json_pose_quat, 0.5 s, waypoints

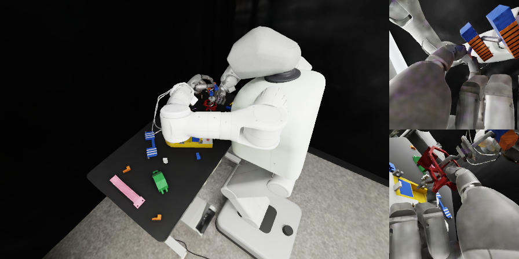R 354 -157 214, -29 95 12, -19 -18 97, 30, tips -46 -77 197, -45 -117 199, -24 -79 96, -4 -83 91, 16 -88 80. L 350 -123 382, -72 -64 -26, 67 -74 -5, 11, tips -40 84 193, -41 103 193, -25 76 100, -5 79 94, 14 83 85. Camera -22 656 935, 36 -57 -74, -84 -54 0
{"right": {"position": [0.354, -0.157, 0.214], "rotation": [0.024, 0.174, -0.640, -0.748], "gripper": 0.030, "thumb": [-0.046, -0.077, 0.197], "index": [-0.045, -0.117, 0.199], "middle": [-0.024, -0.079, 0.096], "ring": [-0.004, -0.083, 0.091], "little": [0.016, -0.088, 0.080]}, "left": {"position": [0.350, -0.123, 0.382], "rotation": [0.200, 0.735, 0.301, -0.573], "gripper": 0.011, "thumb": [-0.040, 0.084, 0.193], "index": [-0.041, 0.103, 0.193], "middle": [-0.025, 0.076, 0.100], "ring": [-0.005, 0.079, 0.094], "little": [0.014, 0.083, 0.085]}}

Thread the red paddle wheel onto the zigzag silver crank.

{"right": {"position": [0.344, -0.168, 0.222], "rotation": [-0.006, 0.196, -0.613, -0.765], "gripper": 0.014}, "left": {"gripper": 0.000}}
